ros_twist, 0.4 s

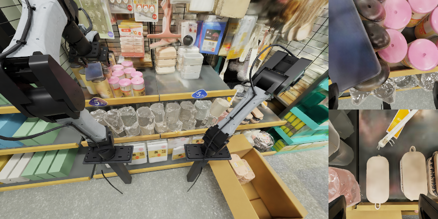R 306 -582 -12, 51 10 -86, 8 -99 -7, 73. L 271 267 220, 47 -2 -88, -1 -100 2, 96. Camera -246 -2 469, 69 -4 -72, -4 -100 2

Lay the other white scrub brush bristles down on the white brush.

right_twist: {linear: {x: 0.001, y: 0.000, z: 0.000}, angular: {x: -0.01, y: 0.00, z: 0.00}}
right_gripper: {position: 0.074}
left_twist: {linear: {x: 0.000, y: 0.000, z: 0.000}, angular: {x: 0.00, y: 0.00, z: 0.00}}
left_gripper: {position: 0.096}
